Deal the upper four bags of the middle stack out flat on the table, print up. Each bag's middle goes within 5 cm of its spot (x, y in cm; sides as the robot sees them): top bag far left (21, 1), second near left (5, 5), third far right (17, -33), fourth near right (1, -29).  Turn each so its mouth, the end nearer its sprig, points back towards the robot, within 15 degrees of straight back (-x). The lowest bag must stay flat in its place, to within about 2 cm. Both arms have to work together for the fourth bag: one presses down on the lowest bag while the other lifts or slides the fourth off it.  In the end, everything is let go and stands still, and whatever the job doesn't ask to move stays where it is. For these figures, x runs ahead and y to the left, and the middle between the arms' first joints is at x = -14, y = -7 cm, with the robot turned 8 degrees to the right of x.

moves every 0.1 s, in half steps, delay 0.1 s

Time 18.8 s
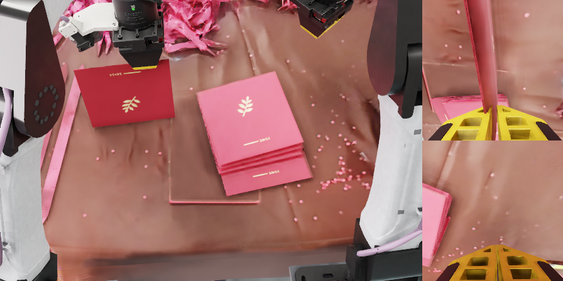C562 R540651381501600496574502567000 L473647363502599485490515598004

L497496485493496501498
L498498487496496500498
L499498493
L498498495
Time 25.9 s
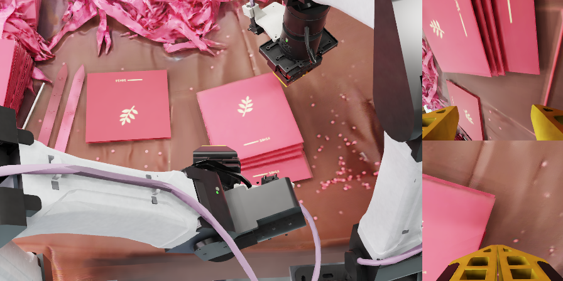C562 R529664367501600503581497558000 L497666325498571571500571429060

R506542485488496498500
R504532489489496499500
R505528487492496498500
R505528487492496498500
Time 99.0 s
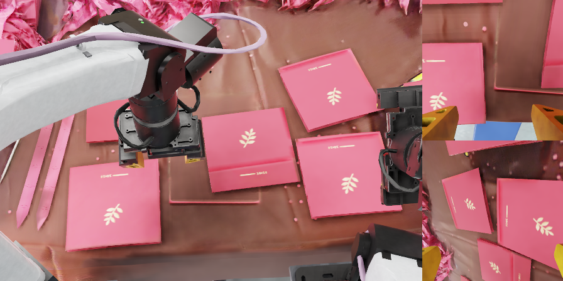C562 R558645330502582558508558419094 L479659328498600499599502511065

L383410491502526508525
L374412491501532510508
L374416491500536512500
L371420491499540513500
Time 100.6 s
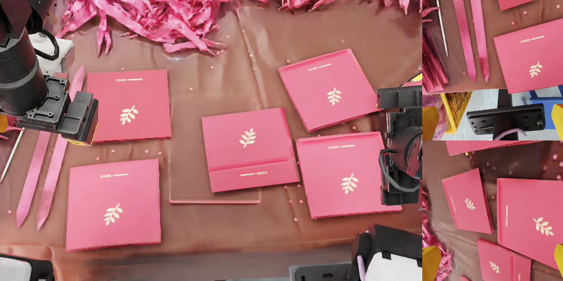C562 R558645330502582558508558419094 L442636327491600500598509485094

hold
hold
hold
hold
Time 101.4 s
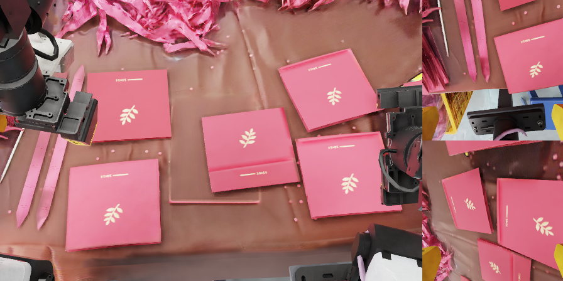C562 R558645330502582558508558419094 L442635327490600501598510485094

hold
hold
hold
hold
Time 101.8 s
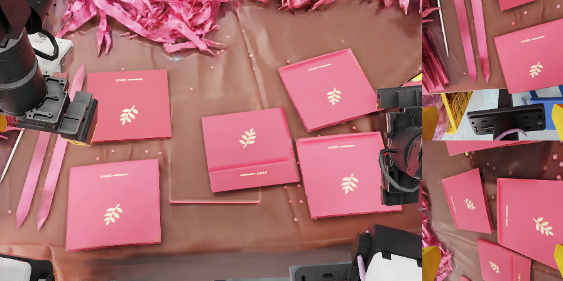C562 R558645330502582558508558419094 L442635327490600501598510485094

done
